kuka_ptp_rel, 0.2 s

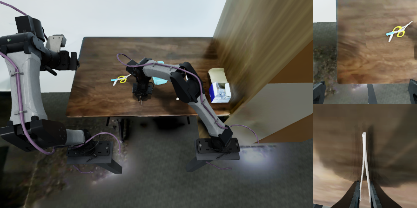R joints 48 142 114 -62 -16 48, 281 71 15, -21 18 -96, -2 -98 -18, 11. L joints 12 74 91 -79 7 11, 276 350 321, 48 -2 -88, -1 -100 2, 90. Camera -197 1 867, 46 -2 -89, -3 -100 1

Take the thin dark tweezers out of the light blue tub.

R: PTP_REL {A1 -0.09, A2 0.29, A3 0.62, A4 -0.66, A5 0.08, A6 0.25}
R: GRIP(7.1)
